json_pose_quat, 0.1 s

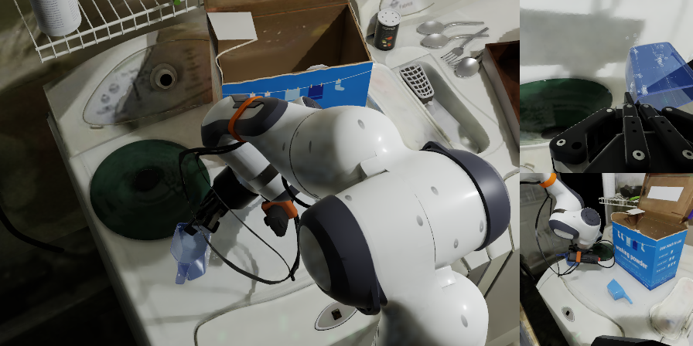R 481 109 66, 12 64 -76, -78 53 32, 2. Camera -171 280 1193, 52 -24 -82, -43 -90 0
{"arm": {"position": [0.481, 0.109, 0.066], "rotation": [0.199, -0.395, 0.852, 0.281], "gripper": 0.002}}

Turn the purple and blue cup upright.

{"arm": {"position": [0.477, 0.110, 0.063], "rotation": [0.234, -0.446, 0.830, 0.239], "gripper": 0.000}}
